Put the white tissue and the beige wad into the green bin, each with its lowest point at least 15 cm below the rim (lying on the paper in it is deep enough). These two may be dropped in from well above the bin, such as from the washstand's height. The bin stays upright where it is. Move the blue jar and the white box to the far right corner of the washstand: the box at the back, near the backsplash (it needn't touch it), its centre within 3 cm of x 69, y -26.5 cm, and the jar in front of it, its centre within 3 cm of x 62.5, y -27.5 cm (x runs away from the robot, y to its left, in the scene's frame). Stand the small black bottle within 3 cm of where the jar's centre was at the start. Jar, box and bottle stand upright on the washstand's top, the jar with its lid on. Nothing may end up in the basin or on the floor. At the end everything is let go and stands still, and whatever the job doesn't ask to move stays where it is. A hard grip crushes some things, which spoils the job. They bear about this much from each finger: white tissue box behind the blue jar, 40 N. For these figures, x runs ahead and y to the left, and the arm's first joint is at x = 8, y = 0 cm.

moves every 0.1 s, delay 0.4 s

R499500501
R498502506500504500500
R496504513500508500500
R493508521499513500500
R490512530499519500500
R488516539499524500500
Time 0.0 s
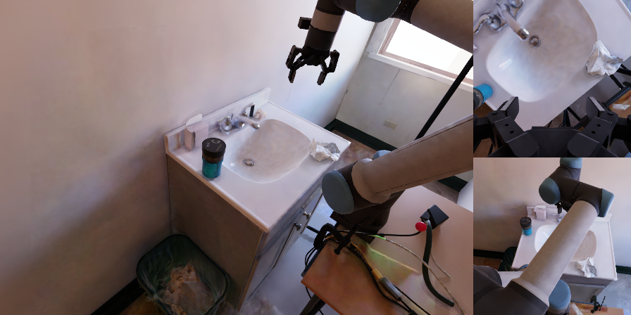C541 R562578435498600503599502510085

R486520548498529500500
R484525555498534500500
R483530561498538500500
R482536566498541500500
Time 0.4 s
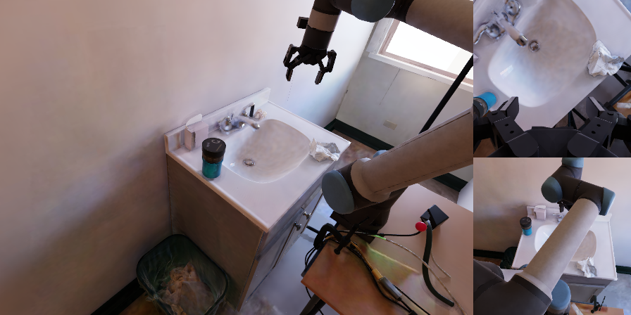C541 R560579440498600503600502499085

R482541569498544500500
R482546572498546500500
R483551573498547500500
R484556572498548500500
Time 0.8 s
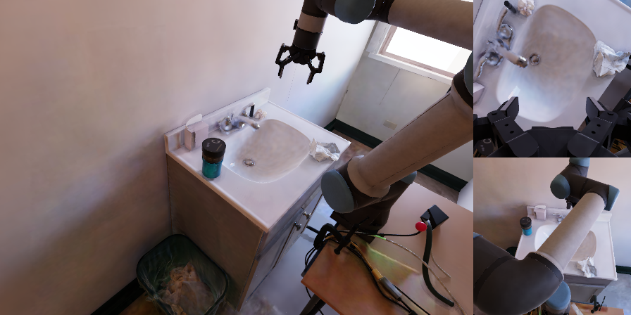C541 R557584451499600503597502475085

R485560571499548500500
R487563568499548500500
R489565565499547500500
R491565561498545500500
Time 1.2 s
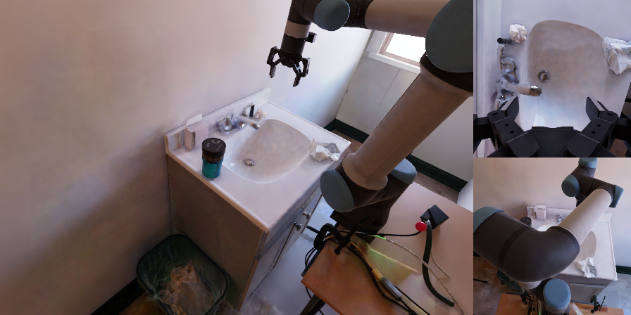C541 R552594468499600502581502441085

R493565556498543500500
R494563550498540500500
R496559544499536500500
R497554538499532500500
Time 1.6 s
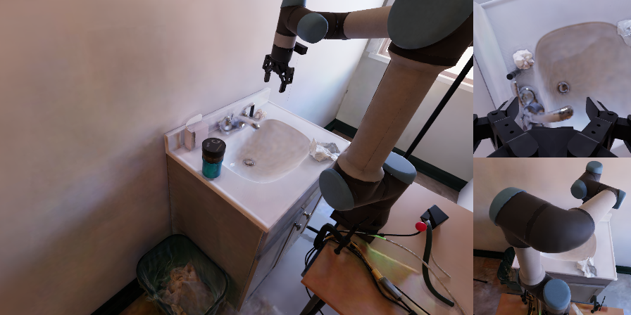C541 R549608484499600502552502415085

R498547531499527500500
R499539524499522500500
R500530517499516499500
R500521511499510499500
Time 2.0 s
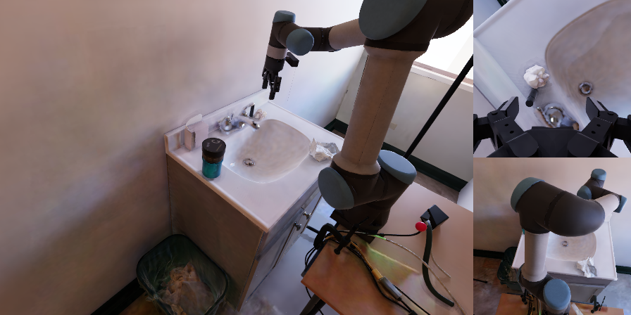C541 R547622497500600501521501402085

R500514506499506499500
R501509503499503500500
R501506501
R501505500
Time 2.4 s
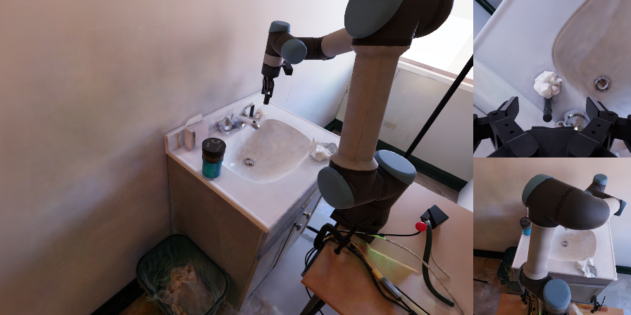C541 R546631504500600501500501400085

R501504500
R501504500
R501503499
R501502499
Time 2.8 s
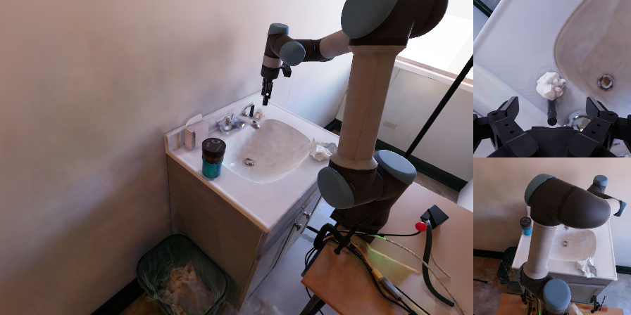C541 R546633505500600501498501400085

hold
hold
hold
R500506500500500500490
R500512501500500500490
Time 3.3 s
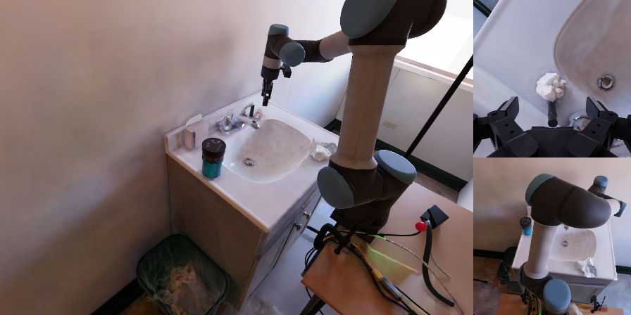C541 R546634505500600500497500400085

R500515501500500500490
R500519501
R500521501
R500520501
R500521501
R500522501
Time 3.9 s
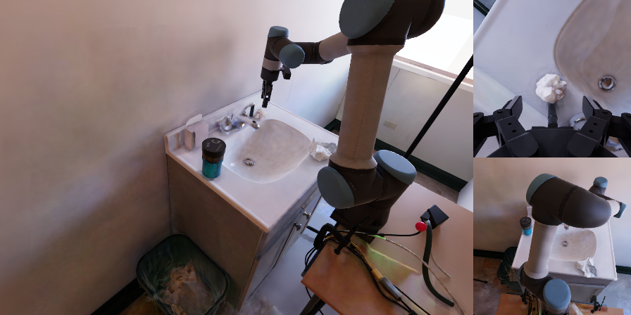C541 R546636505500600500497500400076

R500520500
R500521500
R500522500
R500521500
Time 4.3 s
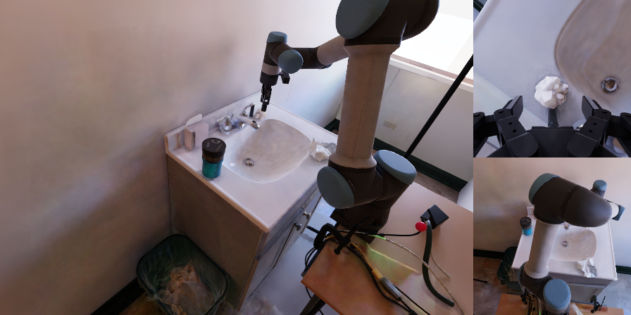C541 R546641505500600500497500400075

R500519500
R500516500
R500513500
R500510500
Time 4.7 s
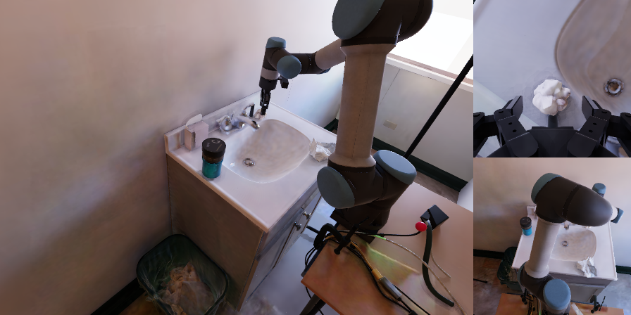C541 R546646505500600500497500400075

R500507500
R500504500
R500503500500500500460
R500501500500500500460
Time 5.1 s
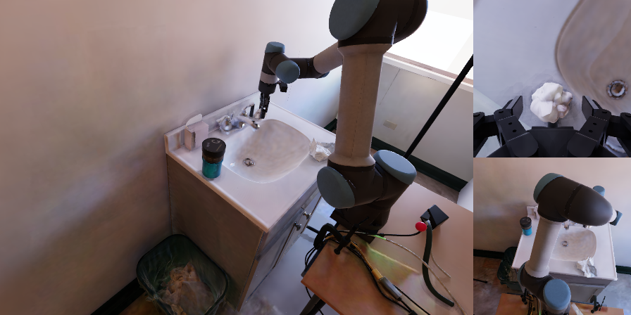C541 R547650505500600500497500400075

R500501500500500500460
hold
R500500500500500500460
R500500500500500500460
